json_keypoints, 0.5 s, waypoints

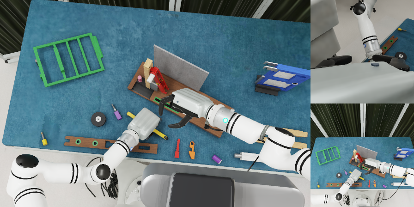R 336 -3 280, -60 62 -52, 74 67 -6, 34, tips -9 74 133, -8 130 139, -15 90 84, -33 89 79, -52 94 76. L 335 35 8, -11 -25 -96, 89 -45 2, 20, tips -7 71 134, -5 115 141, 6 84 87, 23 85 82, 42 91 79. Camera 202 15 1118, 21 2 -98, 10 -99 0
{"right": {"points": [407.8, -76.5, 341.5, 316.4, -20.6, 281.1, 356.3, 15.5, 278.1], "thumb": [-9.1, 74.0, 132.9], "index": [-8.1, 130.0, 139.1], "middle": [-14.6, 89.6, 84.0], "ring": [-32.6, 89.0, 79.3], "little": [-51.7, 94.3, 76.4]}, "left": {"points": [347.7, 64.8, 123.5, 352.7, 25.9, 8.4, 317.1, 43.9, 7.7], "thumb": [-7.1, 71.0, 134.1], "index": [-5.0, 115.2, 140.7], "middle": [5.5, 83.8, 86.6], "ring": [23.4, 85.1, 81.9], "little": [41.8, 91.1, 78.9]}}

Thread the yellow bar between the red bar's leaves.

{"right": {"points": [407.7, -76.5, 341.4, 317.5, -19.4, 281.0, 355.0, 14.4, 278.2], "thumb": [-9.1, 73.8, 133.0], "index": [-8.1, 130.2, 139.2], "middle": [-14.6, 89.6, 84.1]}, "left": {"points": [347.3, 63.0, 122.7, 343.8, 28.4, 7.5, 325.9, 37.4, 7.0], "thumb": [-7.1, 74.8, 132.8], "index": [-4.9, 111.6, 139.1]}}
